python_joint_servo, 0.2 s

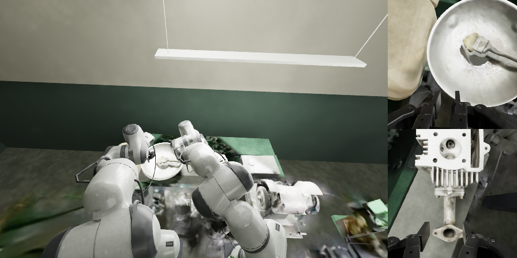R joints 64 37 -40 -99 11 116 88, 550 35 130, -8 -29 -95, -91 -36 19, 52. L joints 9 -19 8 -147 4 138 -1, 443 364 253, 17 4 -98, 24 -97 0, 25. Camera -65 63 1088, 69 1 -72, 4 -100 2
right.servo_j([1.118, 0.647, -0.696, -1.720, 0.199, 2.024, 1.529])
right.gripper.move(0.052)
left.servo_j([0.151, -0.324, 0.141, -2.558, 0.067, 2.402, -0.014])
left.gripper.move(0.025)

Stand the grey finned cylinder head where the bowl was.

right.servo_j([1.125, 0.629, -0.707, -1.685, 0.183, 1.968, 1.539])
left.gripper.move(0.024)
